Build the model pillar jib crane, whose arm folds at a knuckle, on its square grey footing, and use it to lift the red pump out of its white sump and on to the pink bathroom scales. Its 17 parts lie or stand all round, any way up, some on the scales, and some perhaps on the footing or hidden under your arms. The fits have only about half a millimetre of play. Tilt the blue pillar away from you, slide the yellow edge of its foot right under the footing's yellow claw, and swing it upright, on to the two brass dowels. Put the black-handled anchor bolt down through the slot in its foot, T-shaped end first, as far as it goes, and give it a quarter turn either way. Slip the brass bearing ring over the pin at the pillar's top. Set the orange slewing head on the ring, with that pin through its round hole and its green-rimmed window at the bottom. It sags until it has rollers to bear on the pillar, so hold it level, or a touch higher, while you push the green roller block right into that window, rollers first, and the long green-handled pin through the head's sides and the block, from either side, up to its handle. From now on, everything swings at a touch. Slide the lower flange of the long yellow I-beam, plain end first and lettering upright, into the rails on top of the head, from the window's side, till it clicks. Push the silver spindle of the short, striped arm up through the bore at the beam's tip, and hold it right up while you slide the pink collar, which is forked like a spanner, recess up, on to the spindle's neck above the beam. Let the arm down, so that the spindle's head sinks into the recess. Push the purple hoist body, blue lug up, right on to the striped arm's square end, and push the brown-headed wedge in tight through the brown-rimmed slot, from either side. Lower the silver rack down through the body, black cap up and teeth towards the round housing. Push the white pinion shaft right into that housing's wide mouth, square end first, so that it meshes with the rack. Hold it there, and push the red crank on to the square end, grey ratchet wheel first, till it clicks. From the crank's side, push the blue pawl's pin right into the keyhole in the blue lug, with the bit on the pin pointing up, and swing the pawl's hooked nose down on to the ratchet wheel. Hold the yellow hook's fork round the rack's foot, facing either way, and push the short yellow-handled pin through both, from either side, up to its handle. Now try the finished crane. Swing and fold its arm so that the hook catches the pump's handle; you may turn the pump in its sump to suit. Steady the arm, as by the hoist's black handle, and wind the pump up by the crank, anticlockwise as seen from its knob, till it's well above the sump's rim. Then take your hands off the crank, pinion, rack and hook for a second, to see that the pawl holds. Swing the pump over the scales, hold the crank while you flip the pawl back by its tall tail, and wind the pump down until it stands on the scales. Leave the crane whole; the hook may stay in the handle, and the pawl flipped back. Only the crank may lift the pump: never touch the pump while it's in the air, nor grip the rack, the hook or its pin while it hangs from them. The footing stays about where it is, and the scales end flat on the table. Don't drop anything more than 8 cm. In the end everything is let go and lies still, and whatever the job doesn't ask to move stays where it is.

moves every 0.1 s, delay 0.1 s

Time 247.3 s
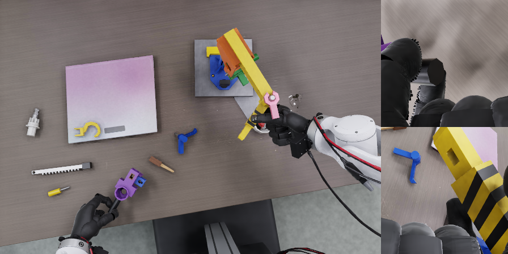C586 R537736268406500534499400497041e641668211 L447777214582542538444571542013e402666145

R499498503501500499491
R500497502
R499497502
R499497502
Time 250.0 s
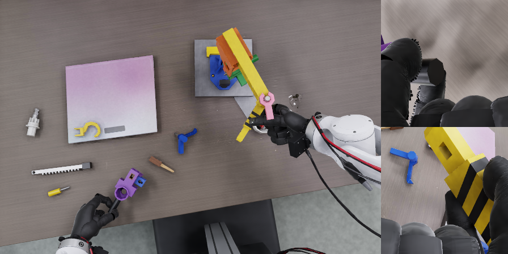C586 R537736269406500534499400497024e641669211 L448777213583541537445573541013e402666145

L521483508492502487490
L523482509491502485490
L524482509490502485490
L523482509491502485490
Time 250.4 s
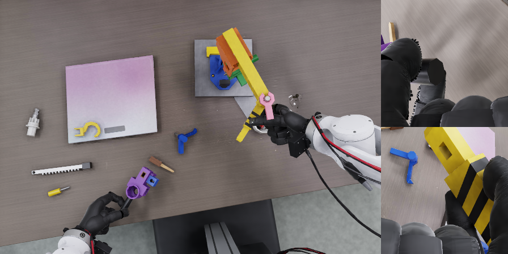C586 R537736269406500534499400497024e641669211 L457771215591528530463588530013e402665145

L525482509491502485490
L523484508490502486490
L523484508490502485490
L523484508491502485490
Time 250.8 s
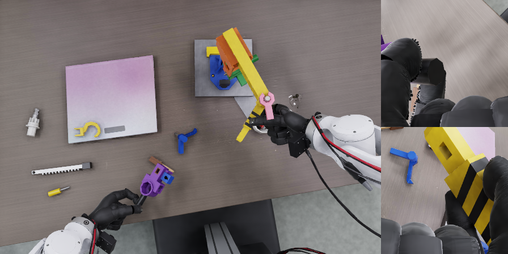C586 R537736269406500534499400497024e641669211 L467763217596511525485597517013e401667148

L523485508491502486490
L523485507490502485490
L524484507490502485490
L523485507490502486490
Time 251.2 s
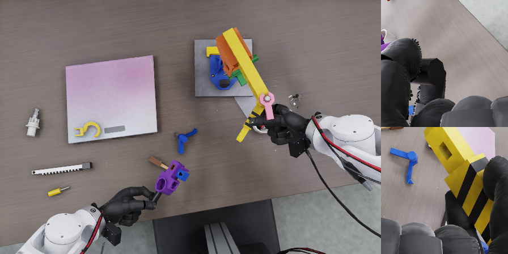C586 R537736269406500534499400497024e641669211 L478756220597492522508600503013e401670155

L524485507490502485490
L523485507490502485490
L523486506489502485490
L524486506489502485490
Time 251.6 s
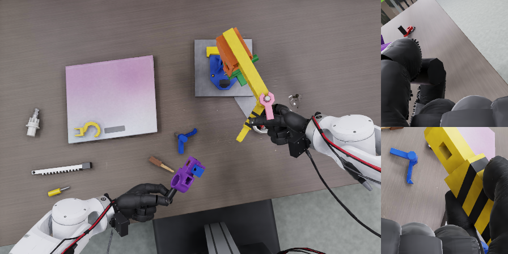C586 R537736269406500534499400497024e641669211 L488749222594473522530595487013e402673163

L525486506489502485490
L525486505490502485490
L524486505490503485490
L524487505489503485490
